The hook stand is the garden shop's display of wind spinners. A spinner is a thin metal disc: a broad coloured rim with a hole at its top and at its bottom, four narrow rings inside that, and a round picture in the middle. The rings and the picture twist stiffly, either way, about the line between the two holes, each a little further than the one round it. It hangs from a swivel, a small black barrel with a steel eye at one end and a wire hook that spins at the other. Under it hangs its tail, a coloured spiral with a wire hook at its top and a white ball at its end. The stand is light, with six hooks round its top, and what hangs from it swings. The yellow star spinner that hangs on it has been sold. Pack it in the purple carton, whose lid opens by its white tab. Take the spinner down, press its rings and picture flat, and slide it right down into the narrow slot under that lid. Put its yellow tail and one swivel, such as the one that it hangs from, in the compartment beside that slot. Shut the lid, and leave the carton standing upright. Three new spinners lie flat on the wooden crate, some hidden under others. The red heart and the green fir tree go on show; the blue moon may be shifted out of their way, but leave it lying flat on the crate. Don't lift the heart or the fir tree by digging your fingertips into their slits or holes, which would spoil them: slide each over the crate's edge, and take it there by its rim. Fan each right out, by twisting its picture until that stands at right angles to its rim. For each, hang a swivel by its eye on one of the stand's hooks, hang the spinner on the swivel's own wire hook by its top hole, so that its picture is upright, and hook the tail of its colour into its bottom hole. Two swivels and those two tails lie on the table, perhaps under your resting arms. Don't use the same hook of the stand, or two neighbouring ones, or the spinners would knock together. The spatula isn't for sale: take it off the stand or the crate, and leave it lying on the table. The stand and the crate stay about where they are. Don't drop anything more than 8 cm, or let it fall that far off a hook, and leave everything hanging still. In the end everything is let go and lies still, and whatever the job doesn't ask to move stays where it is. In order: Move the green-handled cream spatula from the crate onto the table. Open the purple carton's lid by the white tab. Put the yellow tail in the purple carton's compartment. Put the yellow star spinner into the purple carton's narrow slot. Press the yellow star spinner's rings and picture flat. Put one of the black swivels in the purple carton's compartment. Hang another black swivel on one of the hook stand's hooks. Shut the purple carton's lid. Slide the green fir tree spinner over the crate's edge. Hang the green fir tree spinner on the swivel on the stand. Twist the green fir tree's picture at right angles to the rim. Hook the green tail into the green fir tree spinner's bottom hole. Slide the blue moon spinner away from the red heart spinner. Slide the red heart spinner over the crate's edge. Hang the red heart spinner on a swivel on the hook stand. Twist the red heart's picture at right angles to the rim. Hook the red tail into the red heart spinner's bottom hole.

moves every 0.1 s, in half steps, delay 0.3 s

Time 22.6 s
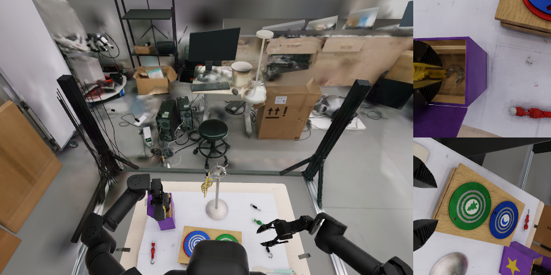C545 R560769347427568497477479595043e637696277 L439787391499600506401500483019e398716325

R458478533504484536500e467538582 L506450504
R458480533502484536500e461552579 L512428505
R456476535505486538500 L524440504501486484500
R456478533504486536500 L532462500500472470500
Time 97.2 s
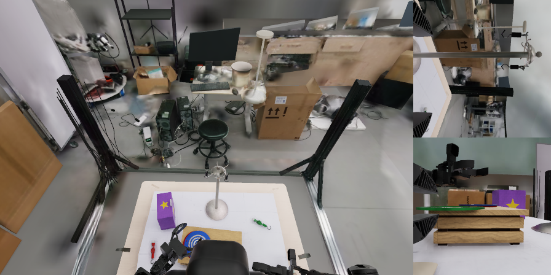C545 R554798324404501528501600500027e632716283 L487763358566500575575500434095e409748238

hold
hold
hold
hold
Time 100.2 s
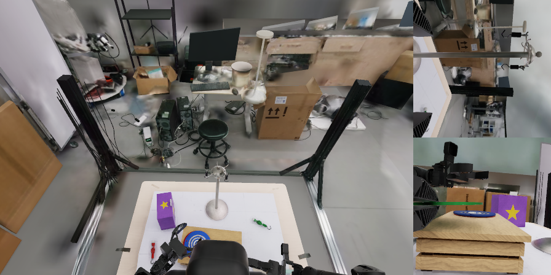C545 R543789328404504529507599509004e634712280 L487763358567500575575500433095e409748238

R468458530540496475497
R468456530540496475497
R468458532542498473497
R468458530542498473497
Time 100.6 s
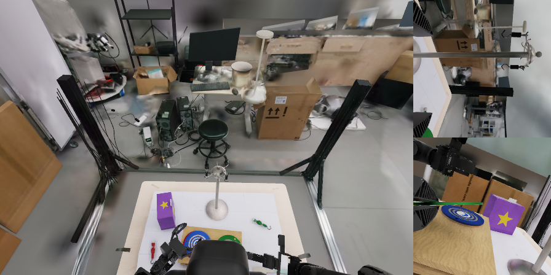C545 R537782334406515530526589537004e636707278 L487763358567500575575500433095e409748238

R468458530540496475497
R468458530540496475497
R470458530542496473497
R468458528542496473497 L524500500500486500500
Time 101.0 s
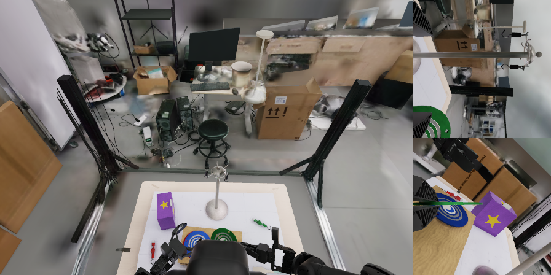C545 R531774341410525534542566562004e636704277 L487763358567500575575500433095e409748238

R468458530542496473497 L550500499500470500500
R464458528540496475497 L563496508500476496500
R464458530540496475497 L556496524500488496500
R471466522533496480497 L534494534502494498500
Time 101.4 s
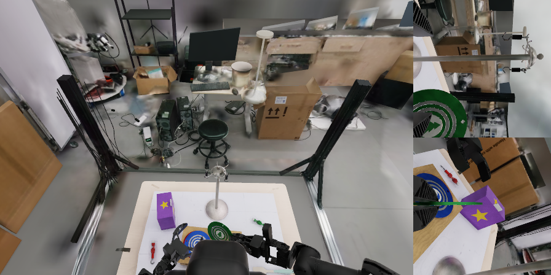C545 R526767348415533542552534579004e636703278 L490764359560501580580502440095e412749237

R479472515523496486497 L522496527
R488486505512498493497 L509500515
R492492501e500508496 L502500506
R496498498
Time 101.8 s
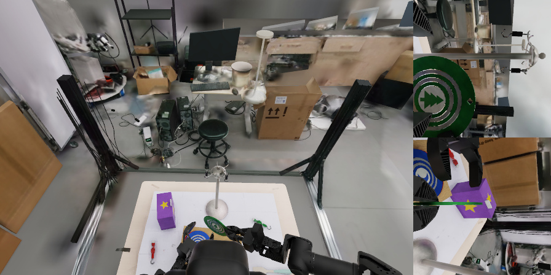C545 R520761354420535549553503584004e636704282 L499763363553500585585500447095e423755237

R498500496
R498500496
hold
hold
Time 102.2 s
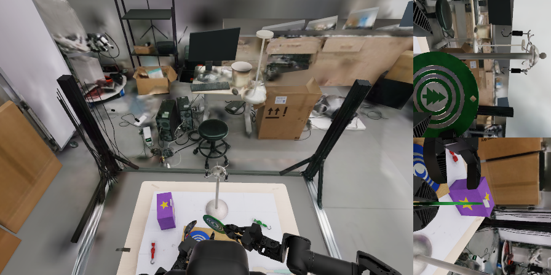C545 R520759354421535550553499585004e635705282 L500763364553499585585500447095e424756238

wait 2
L504500506
L507500510
L513500517
L518502523
L520500525e500516534
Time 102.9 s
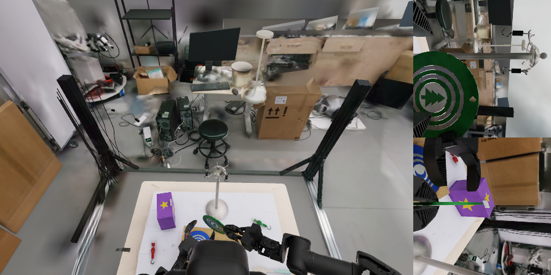C545 R519759354421535550553499585004e635705282 L500763365553499585585500447095e424757239

L518500523e496514534
L515500517
L509500515
L505500514
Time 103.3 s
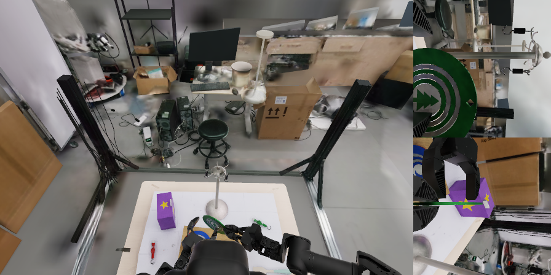C545 R519759354421535550553500585004e635705282 L503764369552499585585500448095e426760244

L503500514
L501500514e487504523
L499500514e483502523
L495498512
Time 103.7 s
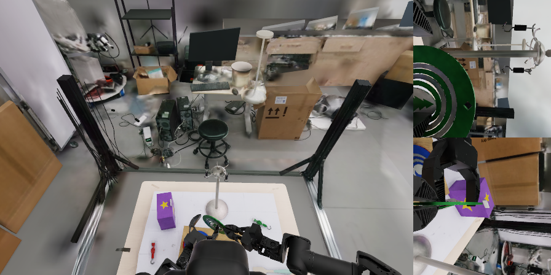C545 R519759354421535550553499585004e635705282 L505764372552499585585500448095e427761247

L491500511
L487500509
L483500511
L485500509
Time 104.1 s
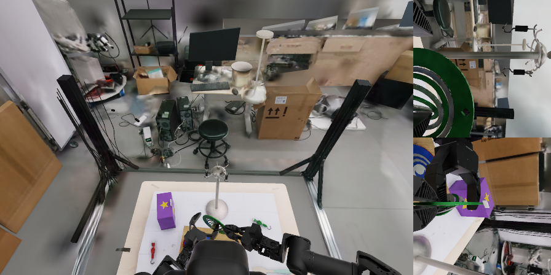C545 R519759354421535550553499585004e635705282 L505764375553499585585500447095e425762251

L486500507
L488500507
L488500507
L494500502
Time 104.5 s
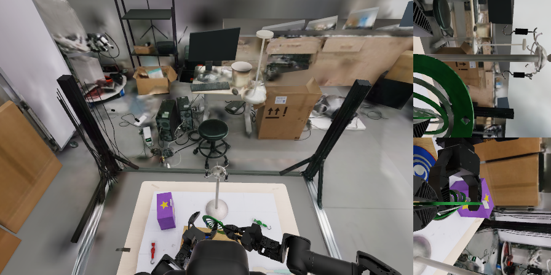C545 R519759354420535550553500585004e635705282 L504764376553499585585500447095e424762251

L500500496
L495500480
L490502465e476482474
L483502459
L484502463
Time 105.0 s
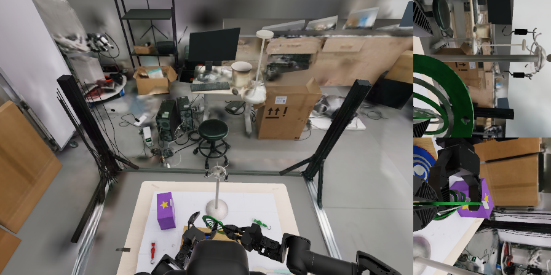C545 R519759354420535550553500585004e635705282 L503763375553499585585500447095e424761251

L484502471
L486502477
L489500483
L493500490
